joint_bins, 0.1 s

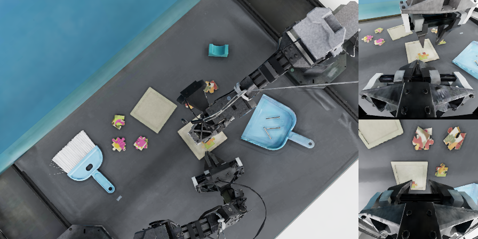R joints -7 20 20 2 50 85, 43 -78 30, -1 2 -100, -6 -100 -2, 49. L joints -24 44 2 67 73 -134, -11 -14 16, 84 -28 -47, -32 -95 0, 0. Camera -37 123 1396, 12 -10 -99, -67 -74 0

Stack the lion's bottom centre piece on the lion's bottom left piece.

129 129 126 128 129 129 189 128 127 129 128 128 128 0
